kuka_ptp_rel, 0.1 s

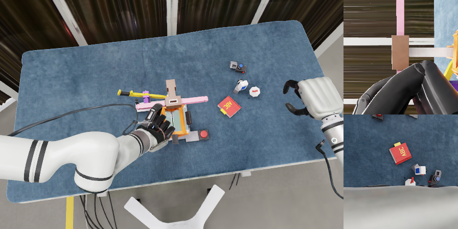R joints 17 -55 4 -111 -74 76 -23, 370 -361 177, 32 46 -83, 91 9 40, 27, tips -18 96 109, -35 120 134, -30 86 77, -42 86 60, -61 81 54. L joints -77 -75 -35 -117 131 -52 104, 396 5 189, 96 -27 1, 1 1 -100, 9, tips 8 95 105, 32 108 137, 31 83 84, 45 84 67, 61 81 58. Camera 147 10 760, 35 -5 -93, -14 -99 0

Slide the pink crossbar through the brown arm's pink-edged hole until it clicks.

R: GRIP(32.1)
L: PTP_REL {A1 -0.01, A2 -0.01, A3 0.01, A4 -0.02, A5 0.02, A6 -0.08, A7 -0.03}
L: GRIP(0.0)
